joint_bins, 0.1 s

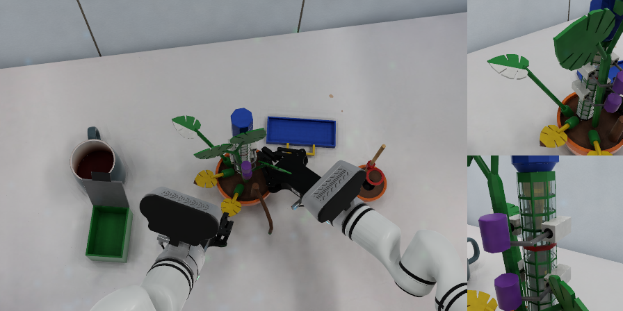R joints 15 113 -123 -52 -17 -20 40, 461 -71 65, 73 57 -37, 62 -79 0, 5. L joints -27 -110 142 115 -1 -79 -51, 348 36 126, 59 -25 -77, -42 -91 -3, 46. Camera 102 23 1030, 35 -4 -94, -11 -99 0

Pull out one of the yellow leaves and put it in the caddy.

128 128 128 128 128 128 128 0 125 126 126 126 124 127 129 195
